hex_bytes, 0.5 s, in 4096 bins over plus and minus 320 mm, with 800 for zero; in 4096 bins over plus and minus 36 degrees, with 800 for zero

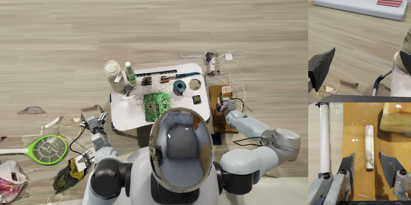R 446 1450 492, -3 82 57, 100 1 5, 36. L -348 1075 344, -42 26 87, 90 0 43, 92. Camera 1513, -1 94 33, 100 1 0

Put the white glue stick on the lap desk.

7FC8018A28008008009D0800800800800800800000
